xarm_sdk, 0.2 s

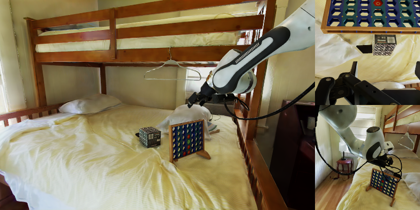R 642 -123 345, 63 -10 -77, 17 99 1, 89. Camera 181 592 522, 71 -67 -21, -68 -73 2
arm.set_servo_cartesian([641.8, -123.1, 344.8, 179.4, 40.0, 169.8])
arm.set_gripper_position(850)

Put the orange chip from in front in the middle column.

arm.set_servo_cartesian([644.2, -123.9, 345.6, 179.3, 40.1, 169.7])
